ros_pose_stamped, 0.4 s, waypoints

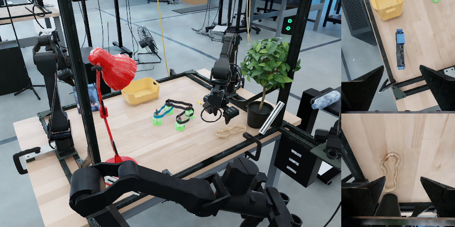R -229 -196 72, 0 -16 -99, 100 -5 1, 79. L 304 308 186, -10 -32 -94, -96 29 1, 79. Camera -1011 598 784, 71 -46 -53, -55 -83 -1
right_pose: {position: {x: -0.2287, y: -0.1963, z: 0.0716}, orientation: {x: 0.722, y: 0.687, z: -0.055, w: 0.059}}
right_gripper: {position: 0.0786}
left_pose: {position: {x: 0.3040, y: 0.3077, z: 0.1860}, orientation: {x: 0.586, y: -0.792, z: 0.100, w: 0.140}}
left_gripper: {position: 0.0793}

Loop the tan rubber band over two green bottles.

right_pose: {position: {x: -0.2486, y: -0.2020, z: 0.0639}, orientation: {x: 0.686, y: 0.722, z: -0.057, w: 0.063}}
right_gripper: {position: 0.0798}
left_pose: {position: {x: 0.3040, y: 0.3077, z: 0.1861}, orientation: {x: 0.587, y: -0.791, z: 0.100, w: 0.140}}
left_gripper: {position: 0.0798}
